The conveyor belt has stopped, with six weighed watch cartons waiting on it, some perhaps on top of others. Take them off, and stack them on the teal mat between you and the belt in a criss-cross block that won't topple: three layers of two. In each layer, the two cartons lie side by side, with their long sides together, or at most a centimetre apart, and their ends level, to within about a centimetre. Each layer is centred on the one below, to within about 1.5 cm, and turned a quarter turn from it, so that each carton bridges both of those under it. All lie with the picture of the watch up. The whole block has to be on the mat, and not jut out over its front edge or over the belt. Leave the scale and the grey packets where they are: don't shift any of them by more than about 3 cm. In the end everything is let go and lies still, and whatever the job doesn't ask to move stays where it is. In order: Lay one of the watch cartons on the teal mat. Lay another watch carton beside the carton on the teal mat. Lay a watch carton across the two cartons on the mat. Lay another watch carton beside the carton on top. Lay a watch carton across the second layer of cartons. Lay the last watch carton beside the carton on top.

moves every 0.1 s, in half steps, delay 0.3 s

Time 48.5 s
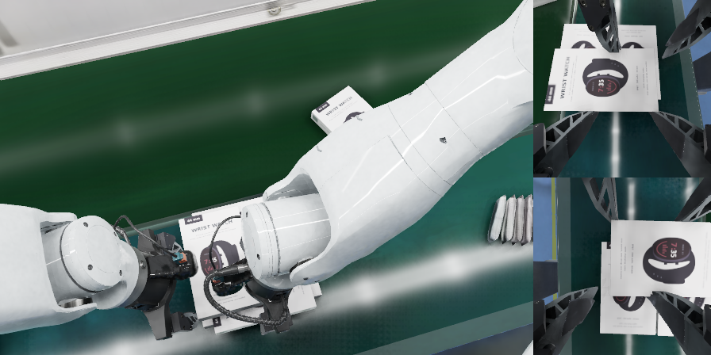C566 R500684284484599495475501597079e566570311 L472683286536593509526499403079e424551255

R477490495498498508500 L527488506504504493500
R477500495498498508500 L527496506504504493500
R478508495500498508500 L527504506504504493500
R482510496500500508500 L525508505504502493500
R487508495500500508500e486492497 L522506505504502491500
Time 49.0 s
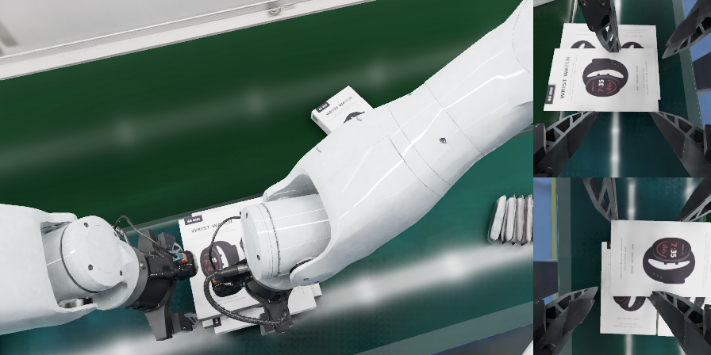C566 R500684284484599495475501597079e565570311 L472683286536593509526499403079e424551256

R496506499498500508500e493484494 L510504502504502493500
R508504502 L498502500504502493500
R512496502 L494496499
R516488503 L489490496
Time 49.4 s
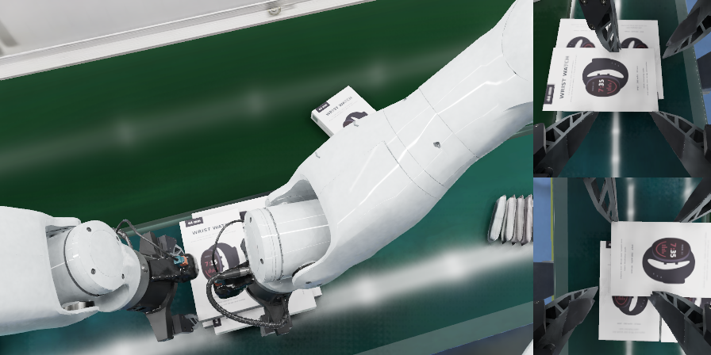C566 R500686284481598495475500597079e565570311 L472686286537592509526499403079e423553257

R517470514502498500500 L499472504500498500500
R522458523 L512458511500496498500
R535460548502492498500 L536460532503492497500e495492485
R551470566502486498500 L551470548503486497500e496506501
